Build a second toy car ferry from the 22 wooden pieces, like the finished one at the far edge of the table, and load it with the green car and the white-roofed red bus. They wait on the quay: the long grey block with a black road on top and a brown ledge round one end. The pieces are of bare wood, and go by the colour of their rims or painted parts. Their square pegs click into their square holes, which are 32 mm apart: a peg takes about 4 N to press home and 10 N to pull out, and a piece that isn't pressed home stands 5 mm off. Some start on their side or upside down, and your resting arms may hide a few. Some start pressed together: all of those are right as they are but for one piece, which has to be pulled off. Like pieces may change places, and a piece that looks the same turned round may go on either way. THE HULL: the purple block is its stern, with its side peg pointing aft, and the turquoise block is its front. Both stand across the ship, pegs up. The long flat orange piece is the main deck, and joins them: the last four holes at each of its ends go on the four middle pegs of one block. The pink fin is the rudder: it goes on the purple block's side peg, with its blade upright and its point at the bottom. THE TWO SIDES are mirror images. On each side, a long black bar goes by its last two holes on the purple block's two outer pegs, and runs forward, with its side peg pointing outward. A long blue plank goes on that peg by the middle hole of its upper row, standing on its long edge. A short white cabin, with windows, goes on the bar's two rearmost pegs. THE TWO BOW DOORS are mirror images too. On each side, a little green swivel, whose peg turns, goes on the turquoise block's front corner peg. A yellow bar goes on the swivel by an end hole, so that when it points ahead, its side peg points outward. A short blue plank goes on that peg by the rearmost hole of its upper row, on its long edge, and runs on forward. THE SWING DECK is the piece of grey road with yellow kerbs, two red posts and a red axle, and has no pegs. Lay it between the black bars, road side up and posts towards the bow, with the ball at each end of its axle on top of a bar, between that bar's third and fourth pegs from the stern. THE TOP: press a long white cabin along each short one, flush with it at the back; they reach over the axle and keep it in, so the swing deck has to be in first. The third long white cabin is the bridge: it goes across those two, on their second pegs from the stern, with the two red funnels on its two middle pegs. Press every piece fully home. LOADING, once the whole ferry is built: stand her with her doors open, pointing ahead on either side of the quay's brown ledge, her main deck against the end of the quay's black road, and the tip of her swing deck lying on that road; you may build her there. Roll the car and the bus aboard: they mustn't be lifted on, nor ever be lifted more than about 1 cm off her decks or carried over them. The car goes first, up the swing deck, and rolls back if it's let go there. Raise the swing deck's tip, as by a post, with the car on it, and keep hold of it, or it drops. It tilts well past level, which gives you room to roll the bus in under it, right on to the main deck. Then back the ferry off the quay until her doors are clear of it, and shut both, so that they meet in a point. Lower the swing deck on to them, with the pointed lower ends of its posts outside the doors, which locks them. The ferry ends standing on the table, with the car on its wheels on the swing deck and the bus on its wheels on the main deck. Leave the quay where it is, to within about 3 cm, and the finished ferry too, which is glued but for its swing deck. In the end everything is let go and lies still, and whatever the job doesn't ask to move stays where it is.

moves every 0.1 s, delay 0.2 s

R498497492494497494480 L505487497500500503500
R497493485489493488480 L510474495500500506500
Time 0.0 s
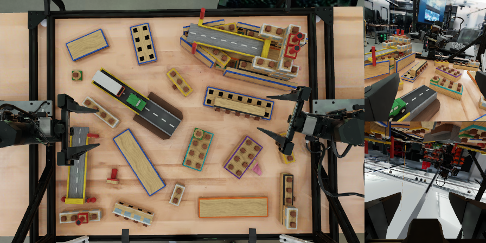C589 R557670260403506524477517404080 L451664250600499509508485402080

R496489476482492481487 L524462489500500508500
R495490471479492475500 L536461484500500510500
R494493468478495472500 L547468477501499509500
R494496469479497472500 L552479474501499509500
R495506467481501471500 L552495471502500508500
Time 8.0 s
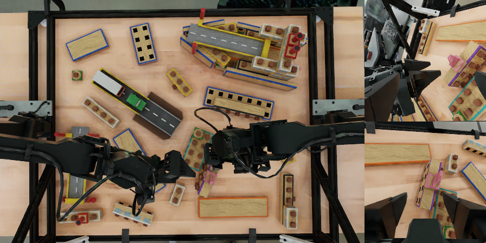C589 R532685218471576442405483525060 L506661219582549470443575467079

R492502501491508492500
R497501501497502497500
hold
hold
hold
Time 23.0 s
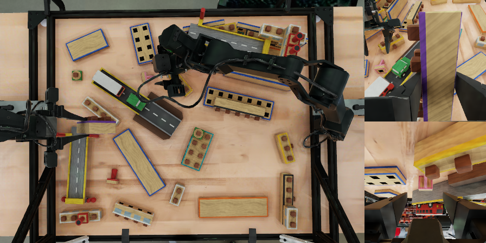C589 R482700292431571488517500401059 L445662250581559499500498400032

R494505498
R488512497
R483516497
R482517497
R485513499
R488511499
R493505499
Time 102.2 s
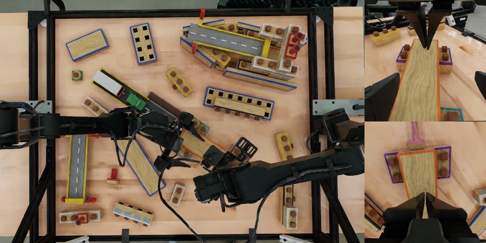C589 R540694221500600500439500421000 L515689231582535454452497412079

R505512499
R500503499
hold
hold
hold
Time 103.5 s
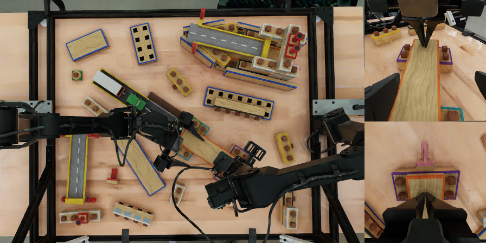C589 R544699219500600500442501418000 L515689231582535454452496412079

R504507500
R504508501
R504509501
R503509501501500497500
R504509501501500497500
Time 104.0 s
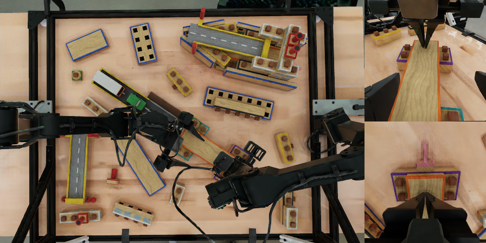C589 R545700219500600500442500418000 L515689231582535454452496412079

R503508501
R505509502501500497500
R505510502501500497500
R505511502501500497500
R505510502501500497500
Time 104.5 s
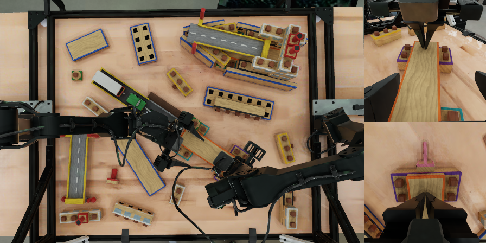C589 R545700219501600501442501418000 L515689231582535454452496412079

R505509501501500497500
R504508501
R504507502
R504507502
R504507501
R504508501
R504507501
R504507501
R504507501
R501494501501500499500 L513497503498503498500
R499480501501500500500 L526494507496506496500
R510477493500507500540 L538491514494511494500
R523478485499515501540 L544490520494514492500
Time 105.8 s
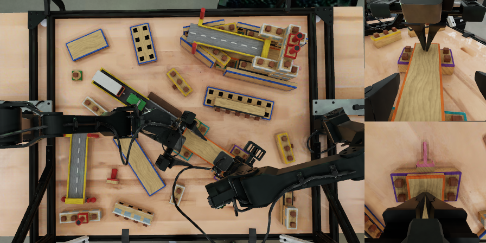C589 R545700219503600502442503418000 L520688232581531450449495414079

R540488480499526501540 L542493530494516491500
R551497480500532500531 L538497536494516491500
R557503484500535499518 L526501534495514492500
R555504488500535500508 L516501528497511493500
R554506494499534500500 L506502513499506497500
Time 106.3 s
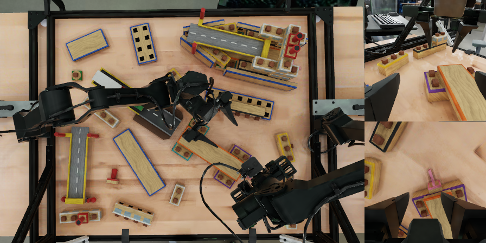C589 R565694211502600503413503450059 L540686248569514429429495430079

R552508499500534500500 L502500504
R541508502500527499500
R530507504500520499500
R515503502499510500500
R505501500500503500500
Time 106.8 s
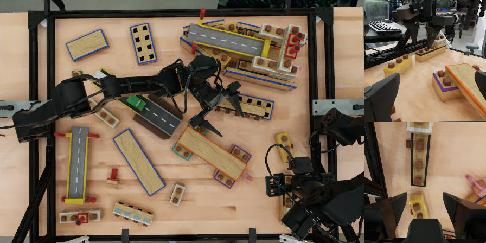C589 R587697212502600503400502499060 L541686251566511425425496434079

hold
hold
hold
hold
R501508498498500501500
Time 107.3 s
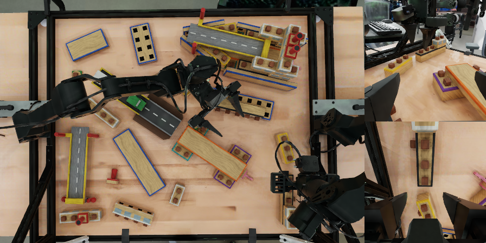C589 R588697212502600502400502502060 L541686251566511425425496434079

R501518498498501502500
R501523499
R500524499
R500521500
R500516500
R500508500
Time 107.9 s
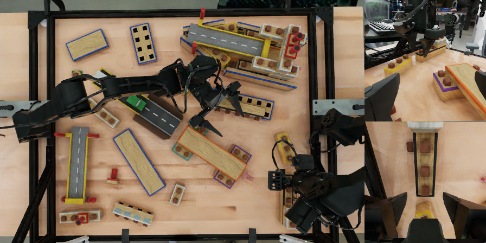C589 R589707211500600500400500503060 L541686251566511425425496434079

R500503500
R500500500500500500460
R500501501500500500460
R500501501500500500460
R501501500500500500470
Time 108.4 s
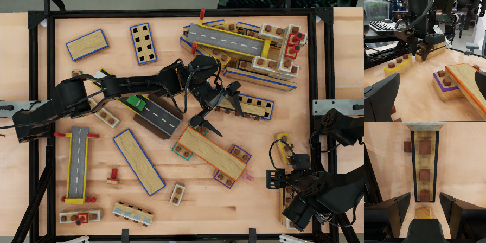C589 R589709211500600500400500503031 L541686251566511425425496434079

R501500500500499500470
R500500500500499500470
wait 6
R499486501 L499486499500498501500
R498471501500501500490 L499472497500497502500
R478472503499509500490 L495454494500495503500
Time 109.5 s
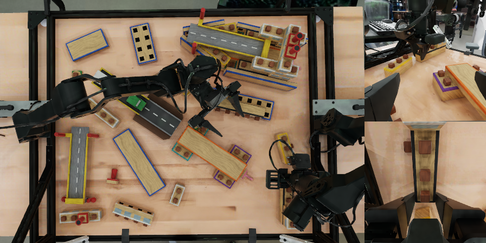C589 R588708211500600500400500502031 L541685251566511426426496433079

R460483505500515500490 L491445493500493505500
R468506504500512501490 L483443492501490507500
R485522501500505501490 L478445491501489507500
R496524501 L469452490501488508500
R498517500 L462455490501488509500
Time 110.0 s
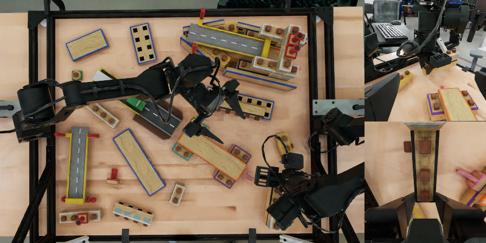C589 R578705212500600501401500516031 L535659247574519435436491424079

R499508499 L454462492502487509500
R499502500 L449469493503487509500
L445478496503487508500
L442483497503487508500
L440492500503488508500
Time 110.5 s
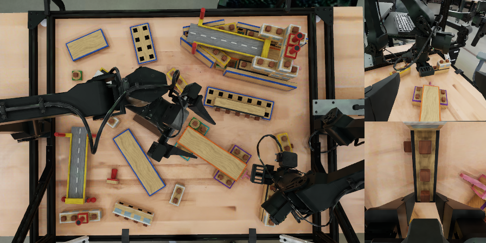C589 R577709213500600501401500517031 L512640242582533453455486412079

L438496501504488508500
L439504504504488508500
L439506506504488507500
L440513509505489507500
L441518510505489507500
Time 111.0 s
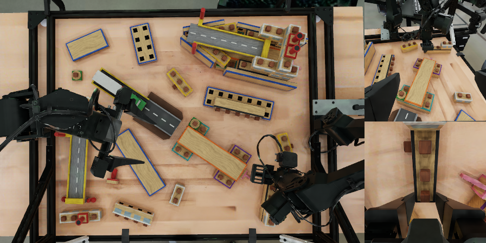C589 R577709213500600501401500517031 L481639243585546474477488404079

L446525512505490506500
L450529512505490505500
L457536512505491504500
L463540512504492504500
L473536510503494504500
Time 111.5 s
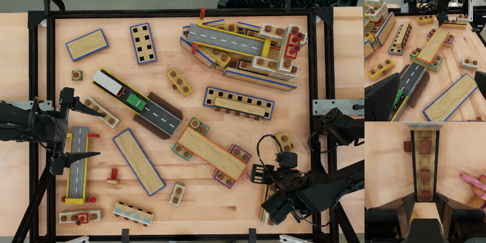C589 R577709213500600501401500517031 L454651248583556493494496400079

L480529507503496502500
L490515504502498501500
L497505502
hold
hold
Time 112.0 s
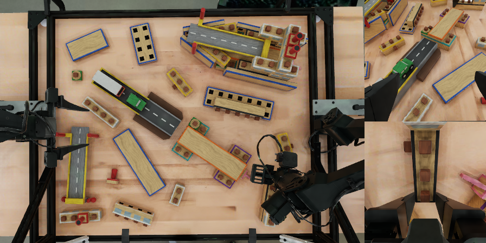C589 R577709213500600501401500517031 L445662250582558499500499400079

hold
hold
R500500500500500500523 L513493495499502499500
R500500499499500500523 L525487490498506498500
R501489500500500500521 L539481484497509496500
R500478501500500500505 L547480481497511496500
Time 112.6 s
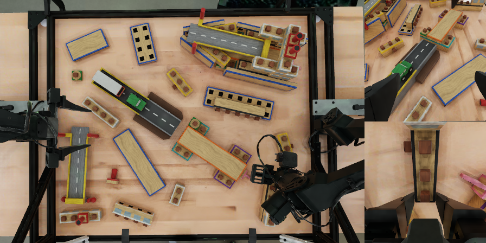C589 R577709213500600500401500517050 L450659249582557496497498400079

R496469490500500500507 L552483480498512495500
R493468481500500500507 L553485481498512495500
R488472465 L554491480498513495500
R488480456 L555493479497513495500
R490485451 L554500480497512495500
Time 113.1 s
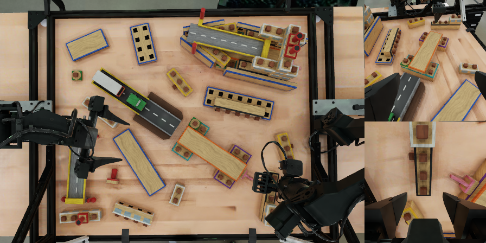C589 R575696205500600500401500517060 L476653240583551477476494403079

R492486452499500500500 L553503480498512494500
R496490462 L552510480498512494500
R498494471 L552515481498512494500
R500499486 L549520481498513494500
R499499495 L546524481499513494500
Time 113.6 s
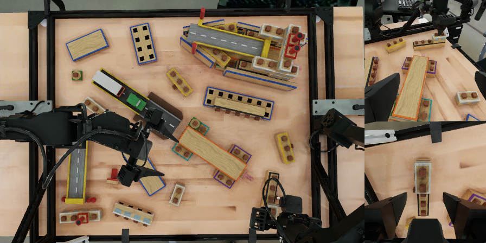C589 R571690184499600500401499516060 L503657230580543458456493410079

L536524484499510495500
L528521487499508495500
L515511494499504497500
L505504499
hold
